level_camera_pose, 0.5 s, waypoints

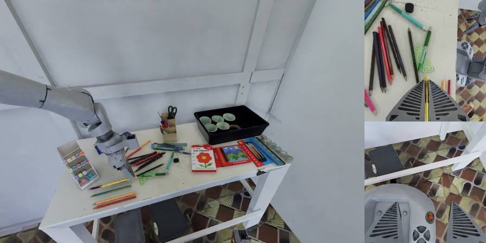R 235 926 190, -2 96 26, 100 2 2, 119. L -235 598 399, 20 98 -5, 34 -12 -93, 5. Base. Camera 647, 0 59 81, 100 1 0
R559732297498596526600502502119 L441650350520598495534488407005 B500500500

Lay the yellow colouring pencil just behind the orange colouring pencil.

L445648341525597491528484405000
